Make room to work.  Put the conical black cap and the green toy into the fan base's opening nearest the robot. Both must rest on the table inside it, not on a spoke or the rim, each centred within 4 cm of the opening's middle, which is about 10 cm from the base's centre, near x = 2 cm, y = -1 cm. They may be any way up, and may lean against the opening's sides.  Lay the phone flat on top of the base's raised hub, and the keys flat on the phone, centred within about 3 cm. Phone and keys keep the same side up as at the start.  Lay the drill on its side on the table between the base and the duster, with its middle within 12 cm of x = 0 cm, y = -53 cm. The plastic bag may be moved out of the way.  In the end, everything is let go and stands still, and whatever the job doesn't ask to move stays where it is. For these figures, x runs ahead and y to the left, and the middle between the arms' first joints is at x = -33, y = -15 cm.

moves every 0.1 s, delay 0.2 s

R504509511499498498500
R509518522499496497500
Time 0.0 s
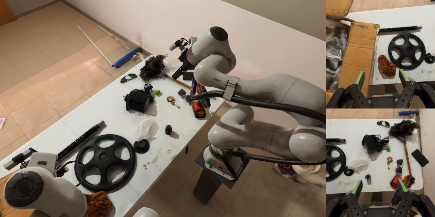C552 R513679443465588532564497576090e613633333 L393680306464589530566502575090e517635222

R511523530498495496500
R510521528498495497500
R510520526498495497500
R510520527499495497500
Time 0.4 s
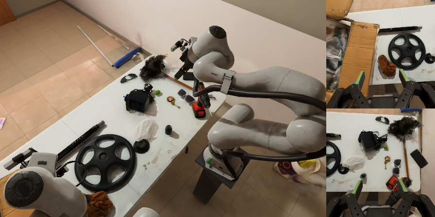C552 R516687452468590528560496580090e610628338 L393680306464589530566502575090e517635222

R509521527499495496500
R509521527498495496500
R510521527498495496500
R510520527498495497500
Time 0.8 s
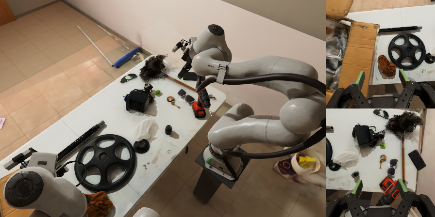C552 R522697464471593523553495585090e605620349 L393680306464589530566502575090e517635222

R509520526499495497500
R509521527498495497500
R509521527498495496500
R509521528498494496500
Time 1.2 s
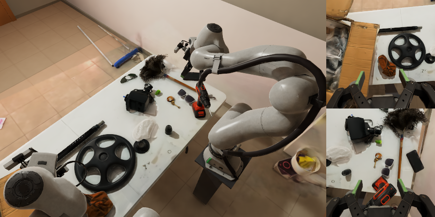C552 R526705473474595519547495588090e599615359 L393680306464589530566502575090e517635222

R509520527498495497500
R509521527498495497500
R509521527499495497500
R508521527498495497500
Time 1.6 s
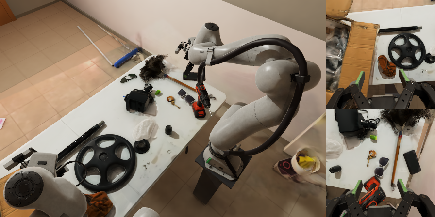C552 R530714484478596515540495591090e590611372 L393680306464589530566502575090e517635222

R509522527498495497500
R509520527498495497500
R509521527498495497500
R509521527498495497500
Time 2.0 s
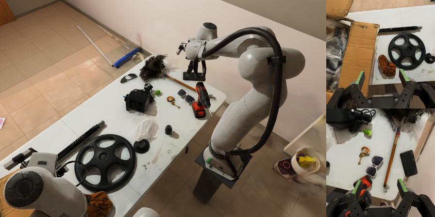C552 R535724496483598511532495595090e576610386 L393680306464589530566502575090e517635222

R510521528498495496500
R509521527498495496500
R509521526498495497500
R510521527498495497500
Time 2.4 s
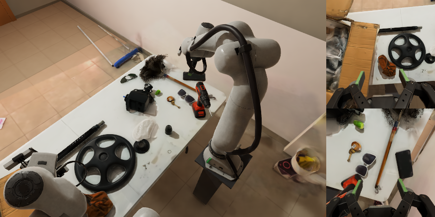C552 R540733507488599507525496597090e559613398 L393680306464589530566502575090e517635222

R510520527498495497500
R508520527498495497500
R508521526498495497500
R509521527498495497500
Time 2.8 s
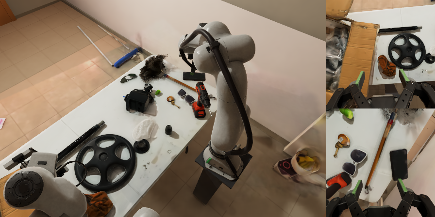C552 R544741517493600504519497598090e547620408 L393680306464589530566502575090e517635222

R509522526498495497500
R508523526498495497500
R508525524498496497500
R507526523498496498500
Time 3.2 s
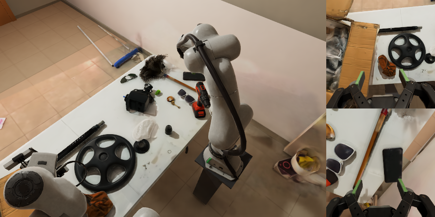C552 R549751528499600501511499599090e540631421 L393680306464589530566502575090e517635222

R506526519499497499500
R504522515
R502518511
R501510507
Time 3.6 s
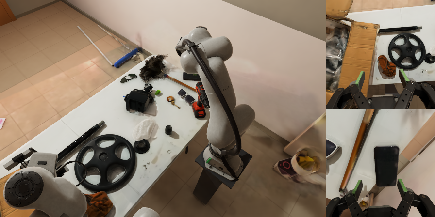C552 R552761535501600500507500600090e539639429 L393680306464589530566502575090e517635222

R501509506
R500509505
R501511505
R501510505
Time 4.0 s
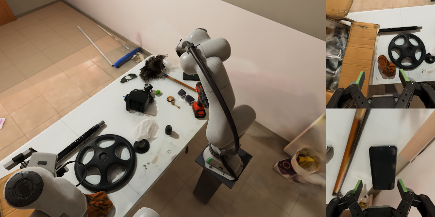C552 R552765537500600500507500600090e539643432 L393680306464589530566502575090e517635222

R500507504
R500507504
R500508504
R501508504
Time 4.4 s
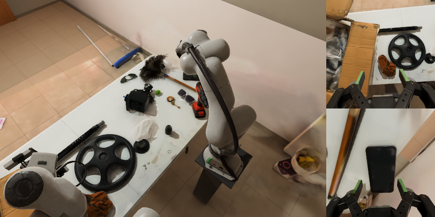C552 R553768538500600500507500600090e539645434 L393680306464589530566502575090e517635222

R500504503
R500501502
R499500501
hold
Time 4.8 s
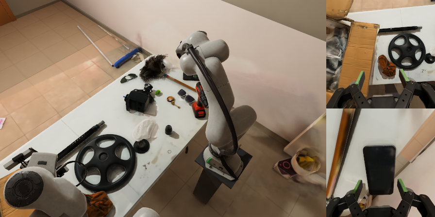C552 R553769539500600500507500600090e539646435 L393680306464589530566502575090e517635222

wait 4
R500505500
R501510501
R501514501
R500514502
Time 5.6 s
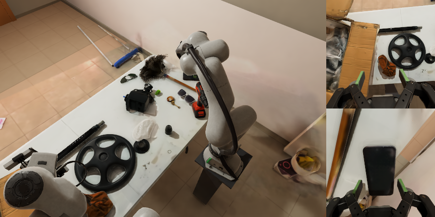C552 R553771539500600500507500600090e539647436 L393680306464589530566502575090e517635222

R499508502
R500506502
R500506501
R500506501
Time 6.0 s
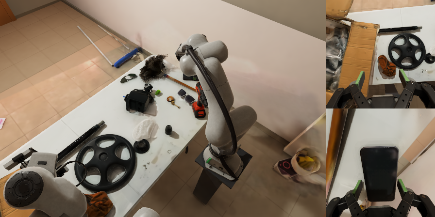C552 R553776539500600500507500600090e539650437 L393680306464589530566502575090e517635222

R499506501
R499505501
R500507501
R501508502
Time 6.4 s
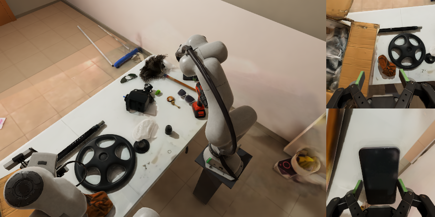C552 R553778539500600500507500600090e539651438 L393680306464589530566502575090e517635222

R500505501
hold
hold
hold
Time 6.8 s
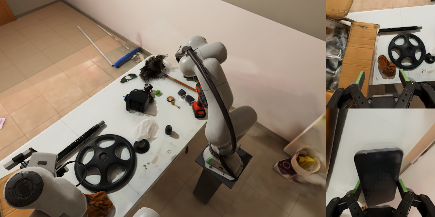C552 R553780539500600500507500600090e539652439 L393680306464589530566502575090e517635222

R499499501
R500499502
hold
hold
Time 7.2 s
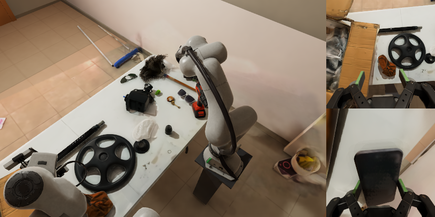C552 R553780539500600500507500600090e539652439 L393680306464589530566502575090e517635222

hold
hold
hold
R500500500499501500469
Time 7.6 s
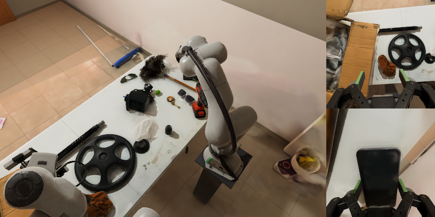C552 R553780540500600500507500600090e539652439 L393680306464589530566502575090e517635222

R500500500500501500469
R500500501500500500472
R500499500500500500473
R500485500500500500473
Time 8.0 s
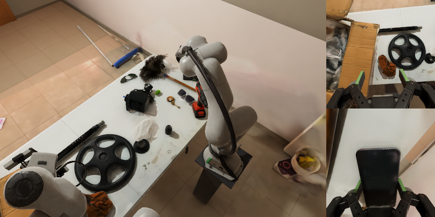C552 R553780540500600500508500600087e540651439 L393680306464589530566502575090e517635222

R500470500500500500473
R500459499
R500461496
R498467494
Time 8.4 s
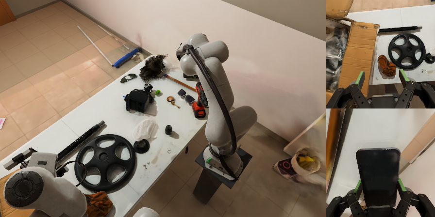C552 R553768540499600500508500600087e541646436 L393680306464589530566502575090e517635222

R496468492
R486466481500498500490
R479466472500496500490
R475479467500496499490
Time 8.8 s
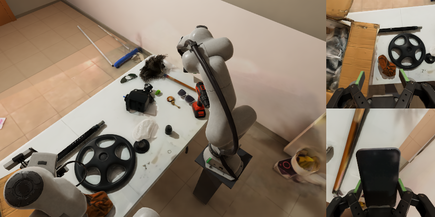C552 R551756537499600500506500600087e541638430 L393680306464589530566502575090e517635222

R479491470500497499490
R482500473500497499490
R481498473500496500490
R478496472501496500490
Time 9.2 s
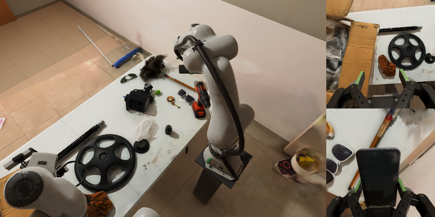C552 R541751525500600499500501600087e541629419 L393680306464589530566502575090e517635222

R479498472501497500490
R480500472501497500490
R479499472500496500490
R479498473500497500490
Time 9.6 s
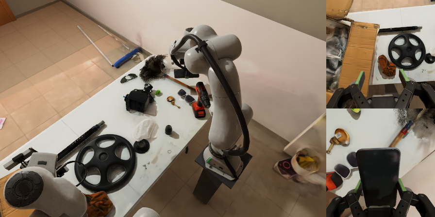C552 R530751512500600500493500600087e542623411 L393680306464589530566502575090e517635222

R478499472500497500490
R479500472501496500490
R480499473501496500490
R479499473500497500490
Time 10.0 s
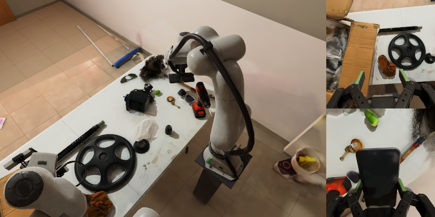C552 R522750502500600499488501599087e543620406 L393680306464589530566502575090e517635222

R478499472500497500490
R479499473500497500490
R479499473501497500490
R480499473500496500490
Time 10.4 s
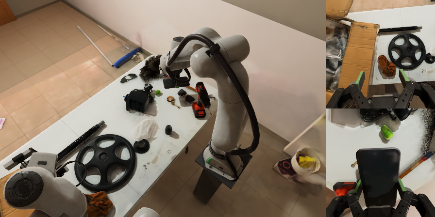C552 R512750491500600499483501598087e545617400 L393680306464589530566502575090e517635222

R479499472500496500490
R479499472500497500490
R479499473501497500490
R479499473501497501490
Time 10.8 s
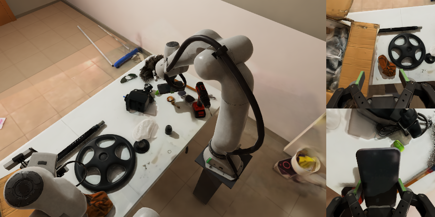C552 R503750480500600499477501597087e547614396 L393680306464589530566502575090e517635222

R479499473500497501490
R479499473500496500490
R478499473500496500490
R478500472500497500490
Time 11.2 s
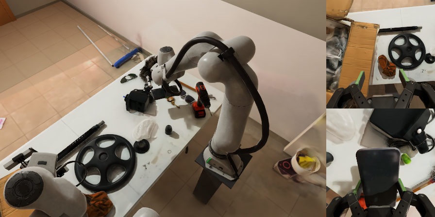C552 R494750469500600500471500596087e549613392 L393680306464589530566502575090e517635222

R479499473500497500490
R480499473500497500490
R479499473500497500490
R479499473500496500490
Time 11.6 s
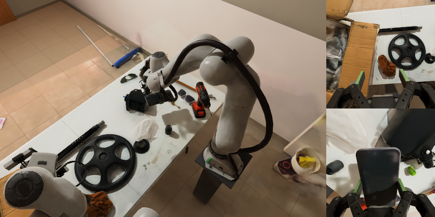C552 R485750457500600499466501594087e548612390 L393680306464589530566502575090e517635222

R478499473501496500490
R478499473501497500490
R479499473500497501490
R480499473500497501490
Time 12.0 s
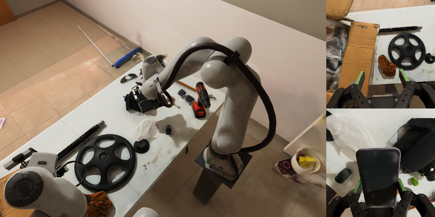C552 R475750446500600500460500592087e547612387 L393680306464589530566502575090e517635222

R479499473500497500490
R478500473500497500490
R478500474500497500490
R478500474500496500490
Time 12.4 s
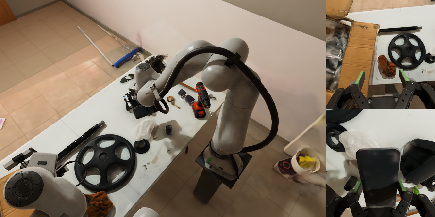C552 R466750434500600500455500590087e545612385 L393680306464589530566502575090e517635222

R478499473500496500490
R478499473499497500490
R478500474499497500490
R478500474500497500490
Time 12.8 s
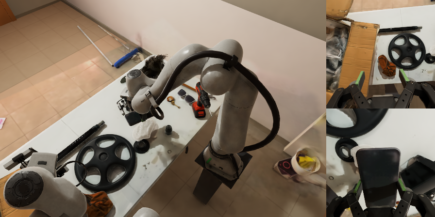C552 R456750422500600500449500586087e542613382 L393680306464589530566502575090e517635222

R477500472500497500490
R478500473500497499490
R478499474500497499490
R478499474500496500490
